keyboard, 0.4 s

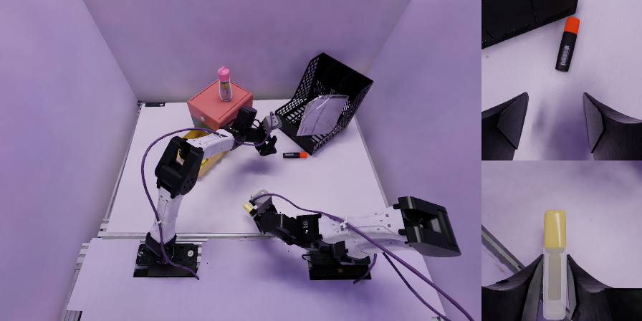R 36 774 249, -57 54 62, 74 0 67, 25. L 116 756 541, 86 47 19, 24 -6 -97, 63. Camera 854, -2 85 52, 100 2 0

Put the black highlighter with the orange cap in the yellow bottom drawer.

R> x25 L> d27 f35 w14 k1 e2
